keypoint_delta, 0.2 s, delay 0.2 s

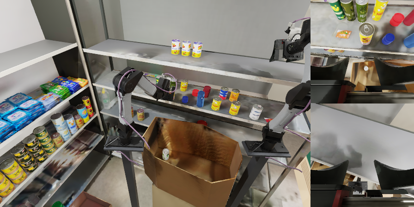R 683 363 891, 5 55 84, 100 0 -6, 87. L 70 695 1017, 27 47 84, 95 2 -31, 86. Camera 779, 0 60 80, 100 0 0

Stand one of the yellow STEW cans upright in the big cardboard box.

R500500500 L516502529517507479516509500
